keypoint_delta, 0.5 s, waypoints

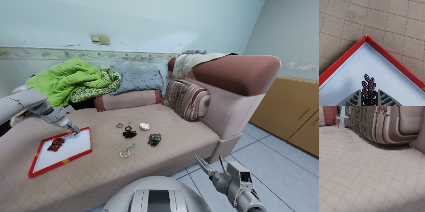R 284 466 300, 0 38 93, 100 -1 0, 119. L -596 525 518, 6 94 33, 98 0 -20, 15. Base. Camera 592, 2 48 88, 100 -4 0

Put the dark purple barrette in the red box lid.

R500500500 L493532496524500496479501503 B500500500
